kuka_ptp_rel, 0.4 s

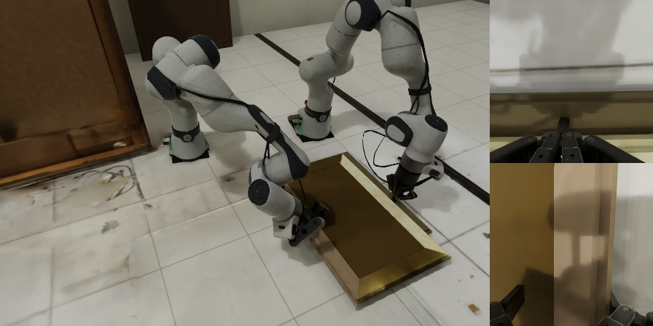R joints -7 45 34 -109 35 151 -22, 557 68 36, -8 63 -77, 13 -76 -64, 88. L joints 13 21 -2 -132 -4 153 -84, 511 406 34, 1 -3 -100, 99 14 0, 0. Camera 1116 -327 899, -73 18 -66, 24 97 0

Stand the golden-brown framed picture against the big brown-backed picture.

R: PTP_REL {A1 0.18, A2 -6.03, A3 0.62, A4 -0.38, A5 0.24, A6 -4.23, A7 4.03}
L: PTP_REL {A1 -0.10, A2 0.00, A3 -0.02, A4 -0.01, A5 0.01, A6 0.01, A7 -0.13}
L: GRIP(0.2)
